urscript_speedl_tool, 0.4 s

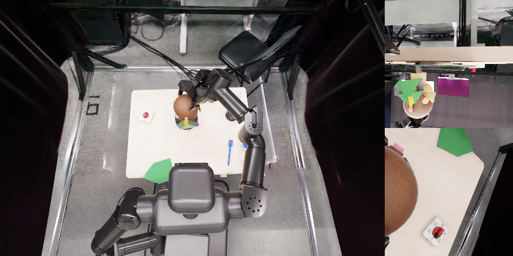R -40 1022 502, -55 77 -34, -53 -1 85, 101. L -157 1266 72, 3 0 100, 0 -100 0, 25. Camera 1270, 1 94 33, 100 -1 0

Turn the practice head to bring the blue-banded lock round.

speedl(in_tool([-0.004, 0.000, 0.004, -0.01, 0.00, 0.01]), a=5) # right
rq_move(11) # right
speedl(in_tool([0.000, 0.000, 0.000, 0.00, 0.00, 0.00]), a=5) # left
rq_move(196) # left
